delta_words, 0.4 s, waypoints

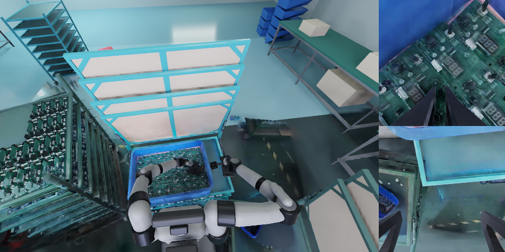R 227 1006 408, 2 100 3, -7 -3 100, 89. L 50 1199 448, 48 83 -28, -51 0 -86, 11. Camera 1218, -1 79 62, 100 2 0

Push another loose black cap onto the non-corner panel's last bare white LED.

R right 0 L close 10
